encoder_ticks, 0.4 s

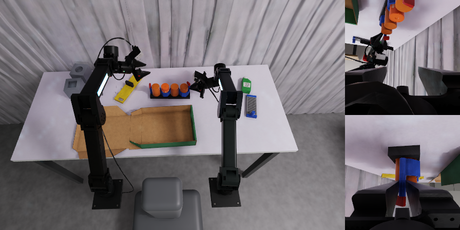R joints -5 163 138 -54 -57 -77, 561 -147 72, 17 83 -53, -98 19 -2, 11. L joints -3 132 116 -36 51 43, 551 94 245, 36 -81 -47, 91 42 -3, 59. Camera -159 -43 1004, 50 1 -87, -1 -100 -2
1989,3905,3617,1435,1400,1167,11,2012,3554,3373,1633,2627,2537,59

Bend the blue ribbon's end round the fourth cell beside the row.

1991,3919,3625,1420,1408,1162,0,1925,3563,3423,1685,2567,2347,36
